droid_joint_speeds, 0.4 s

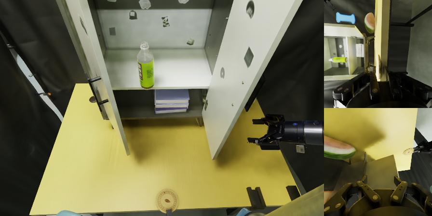R joints 39 -84 129 -108 -40 -124, 469 -344 301, 40 72 -57, -87 49 0, 88. L joints -26 -21 123 -112 -31 98, 243 -32 3, 99 8 -9, -9 -1 -100, 30. Camera 85 9 932, 62 -2 -78, -3 -100 1

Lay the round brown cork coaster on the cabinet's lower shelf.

[0.00, 0.00, 0.00, 0.00, 0.00, 0.00, 0.00, 0.02, -0.03, 0.02, 0.01, 0.02, 0.01, 0.69]
